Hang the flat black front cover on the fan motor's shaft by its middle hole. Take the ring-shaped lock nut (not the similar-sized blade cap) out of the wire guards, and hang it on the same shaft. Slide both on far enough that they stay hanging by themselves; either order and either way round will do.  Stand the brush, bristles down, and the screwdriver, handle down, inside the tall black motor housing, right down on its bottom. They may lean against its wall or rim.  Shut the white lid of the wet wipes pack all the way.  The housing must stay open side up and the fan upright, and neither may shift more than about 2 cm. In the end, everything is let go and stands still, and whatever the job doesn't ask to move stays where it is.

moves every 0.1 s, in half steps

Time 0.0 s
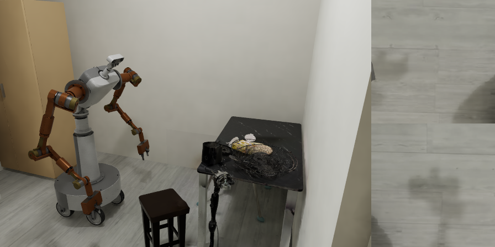C520 R343819646511599496468500405084e265703669 L399816863514599495469500405083e326693891

B505499495
R490504501 L506498504 B510498492
R491502503 L506498504 B515498490
R494502502 L504498501 B518497489
R494502502 L503500501 B519497488
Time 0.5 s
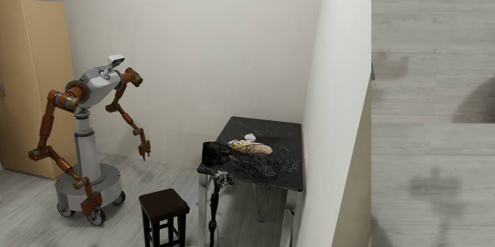C520 R344819644511599496467500406084e266703668 L403816859514599495468500405084e331693889

R494502502 B519496488
R496500500 B519496488
R498500501 B519496488
B518496487
B518496487
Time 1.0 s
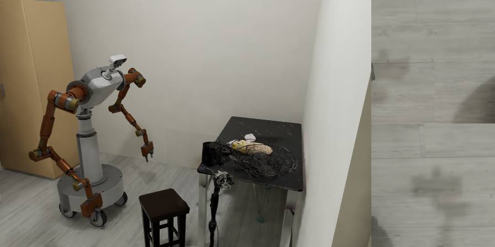C520 R345819639511599496464500407084e268703666 L411816853514599495465500406084e339693885

B518496487
B519496488
B519496488
B519496488
B519496487
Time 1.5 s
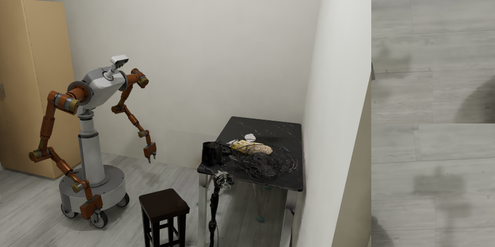C520 R346819635511599495461500408084e270703663 L418816846514599494462500407084e347693880

B519496487
B519497487
B519497488
B519497488
B519496488
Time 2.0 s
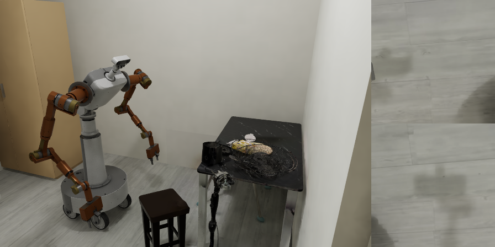C520 R347819630511599495459500409084e272703661 L426816840513599494459500409084e356693875

B519496487
B519496487
B519496487
B519496487
B519496488
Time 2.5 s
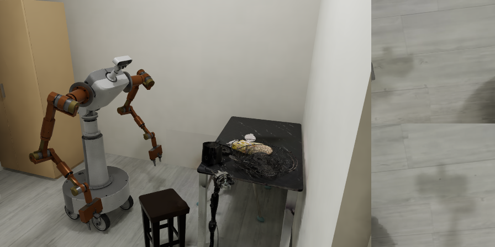C520 R348819625510599495456500410084e273703658 L433816832513599494457500410084e364693870

B518496488
B518497488
B518497487
B519497487
B519496487
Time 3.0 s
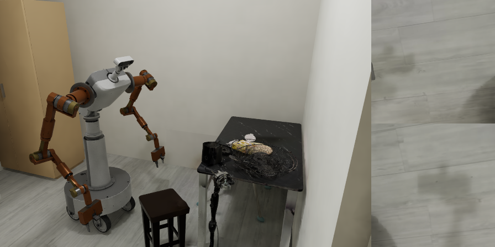C520 R349819621510599494453500412084e275703656 L439816825513599493454500411084e372693865

B519496487
B519496488
B519496488
B519496488
B519496488
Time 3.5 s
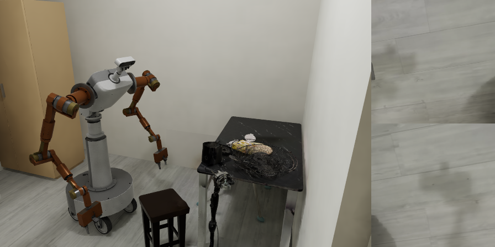C520 R349819616510599494451500413084e277703653 L446816818513599493451500413084e379693859

B519497488
B519497488
B519497487
B519496487
B519496487
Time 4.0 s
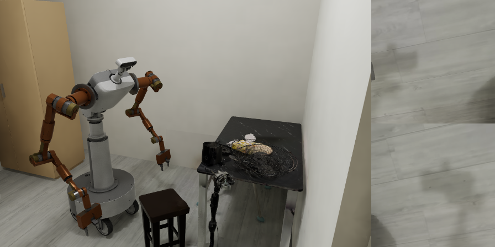C520 R350819611510599494448500414084e278703650 L452816810513599492449500414084e387693854

B519496488
B519496488
B519497488
B519497488
B519497487
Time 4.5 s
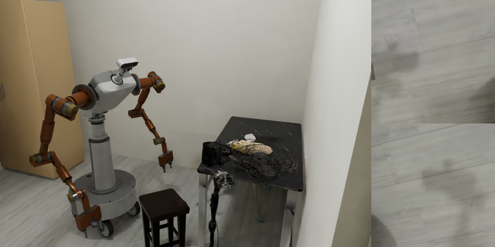C520 R350819606510599494446500416084e280703648 L458816802512599492446500416084e394693848

B519496487
B519496487
B519496488
B519496488
B519497488
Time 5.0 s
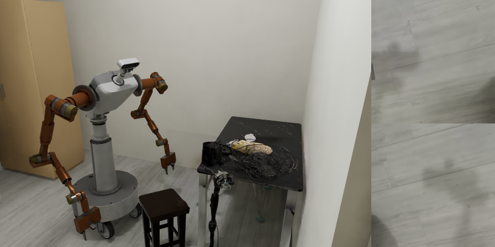C520 R350819601510599493443500418084e281703645 L464816794512599492444500417084e402693841

B519497488
B519497487
B519496487
B519496487
B519496488
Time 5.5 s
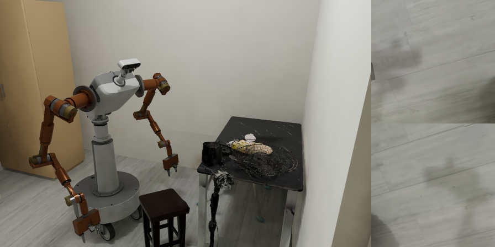C520 R350819597509599493441500419084e283703642 L470816786512599491442500419084e409693835

B519497488
B519497488
B519497488
B519496488
B519496487
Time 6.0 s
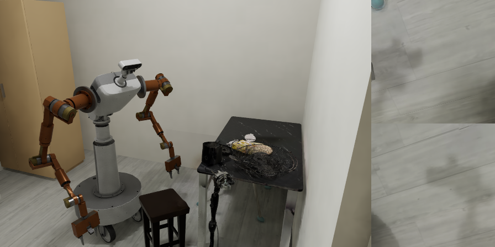C520 R351819592509599493439500421084e284703639 L475816777512599491439500421084e415693828

B519496487
B519497487
B514498491
B509498494
hold
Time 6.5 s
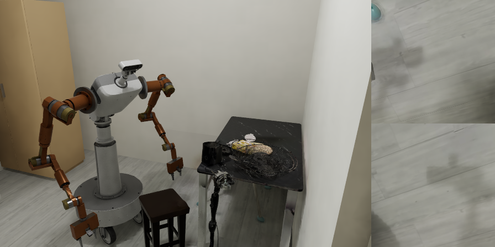C520 R350819588509599493437500423084e285703637 L479816771511599491437500422084e421693823

hold
hold
hold
hold
L502476499500500500460
L504452499500500500460
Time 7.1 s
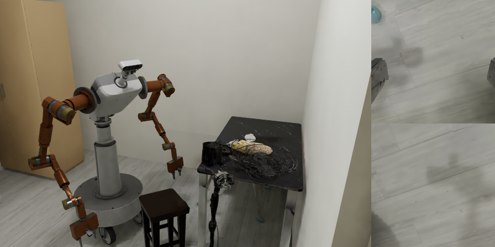C520 R350819588509599493437500423084e285703637 L480813770512599491437500422057e422692824

L513430500496500511460
L519416497491502521460e568478568
L531408497488502526466e591478575
L533406499489504527485
L542406494489504525500
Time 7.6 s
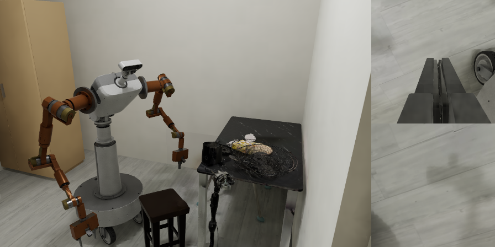C520 R350819588509599493437500423084e285703637 L485790769490598482438480424000e438687838

L543408495489502525500
L546408495490502522500
L547408494490502519500
L529448494495500509500
L512486498
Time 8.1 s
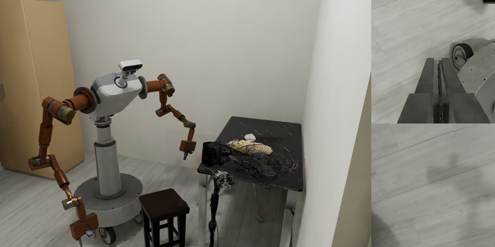C520 R350819588509599493437500423084e285703637 L495771767476594475441465427000e457684846

hold
hold
hold
L516496510501502502500e517498501
L561482538507504502500e555492509
L619456567511504501500e598480517
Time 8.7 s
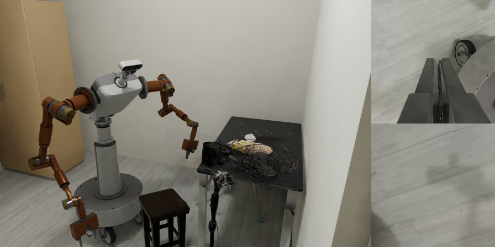C520 R350819588509599493437500423084e285703637 L503768773473594479441466426000e465682847

L665420578511504501500e632464520
L688380574507504502500e650446517
L692344558501504502500e654430512
L676320538496506498500e643420505
L642316519492508496500e619418502
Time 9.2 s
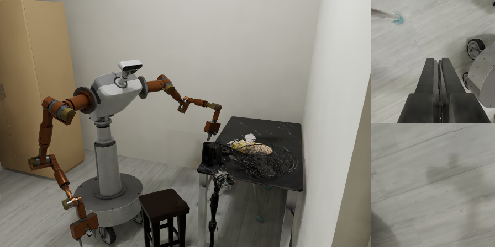C520 R350819588509599493437500423084e285703637 L548732788471594482438467429000e499668850

L602342506490508498500e588430499
L558400501493504498500e553456497
L523460499e518482500
L506492500
hold
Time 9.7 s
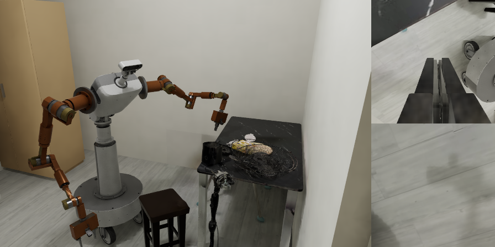C520 R350819588509599493437500423084e285703637 L559714789472594479436465431000e511658849

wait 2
L511502483496502498500e509500495
L551502439482500494500e536498478
L601496394470496489500e565490459
L648478368462492482500e586476444
L683454370460486474500e590462440
